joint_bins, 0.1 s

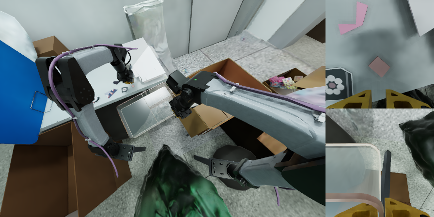R joints 48 107 85 -60 -9 100, 232 -8 105, -2 20 -98, -78 -62 -11, 2. L joints 2 124 99 -58 -1 -10, 443 331 56, 13 3 -99, 22 -98 0, 8. Camera 57 11 559, 38 11 -92, 14 -99 -6

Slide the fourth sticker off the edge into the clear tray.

133 139 129 138 129 134 0 128 128 128 128 128 128 21
